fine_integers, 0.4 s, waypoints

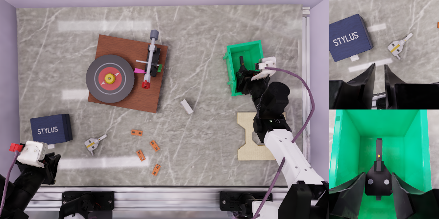R 490 -288 52, 85 15 -51, 17 -99 -1, 44. L 216 344 192, 62 -13 -77, -21 -98 0, 14. Camera 359 1 856, 0 1 -100, 0 -100 -1
49029,-28814,5179,-26388,-2142,-15053,4367,21563,34391,19199,28730,-3005,10373,1441

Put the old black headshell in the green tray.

49039,-28914,5193,-26388,-2142,-15053,5913,21570,34387,19199,28705,-3032,10393,1462
